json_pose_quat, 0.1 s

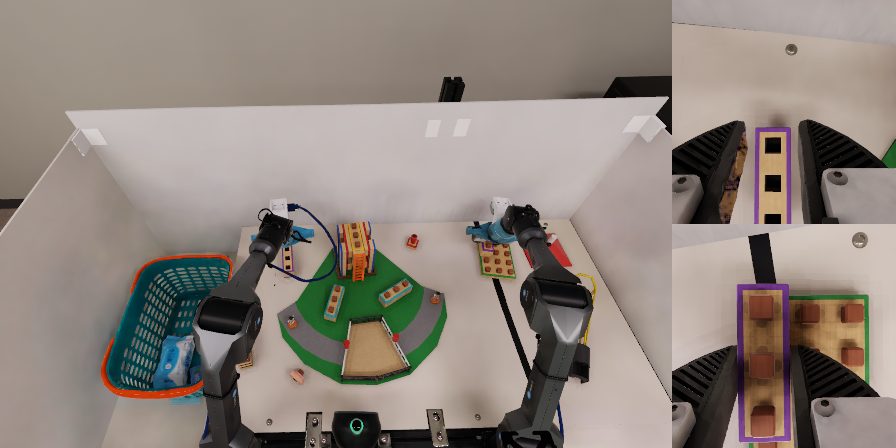R 537 -387 41, 40 -7 -91, -16 -99 0, 31. L 523 218 84, 50 5 -86, 10 -99 0, 33. Camera -80 70 905, 63 0 -78, -2 -100 -1
{"right": {"position": [0.537, -0.387, 0.041], "rotation": [0.017, 0.975, -0.078, 0.205], "gripper": 0.031}, "left": {"position": [0.523, 0.218, 0.084], "rotation": [0.014, -0.964, -0.050, -0.260], "gripper": 0.033}}

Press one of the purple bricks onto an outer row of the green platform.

{"right": {"position": [0.533, -0.387, 0.044], "rotation": [0.016, 0.976, -0.078, 0.202], "gripper": 0.000}, "left": {"gripper": 0.034}}
